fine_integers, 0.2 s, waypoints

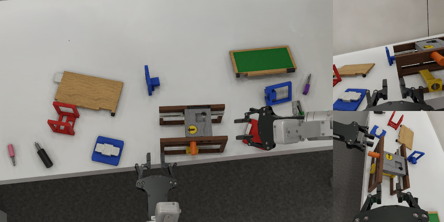R 521 -114 127, 24 83 -50, 90 0 43, 28. L 499 78 50, 100 -7 6, -6 -99 -12, 23. Camera 193 89 1060, 38 -5 -92, -12 -99 0
52145,-11399,12733,-15065,-19223,-13017,2753,49874,7751,5019,-21221,2014,-22556,2349

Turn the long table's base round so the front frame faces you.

52134,-11415,12720,-15063,-19229,-13025,2758,49962,6946,4645,-21409,1529,-22993,2246
